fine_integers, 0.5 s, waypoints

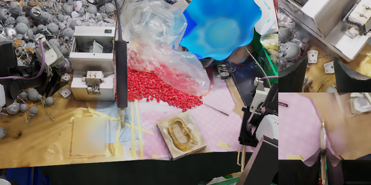R 297 -329 17, 42 -5 -91, -9 -100 1, 9. L 383 222 78, 70 -55 -47, -68 -71 -18, 47. Camera -64 -85 813, 50 8 -86, 16 -99 0
29700,-32929,1685,30345,-1306,6688,912,38331,22237,7841,22739,-10546,14686,4662

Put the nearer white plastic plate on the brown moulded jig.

29435,-32577,1286,30605,-1281,6439,432,37279,22468,5441,23288,-7931,15038,4645
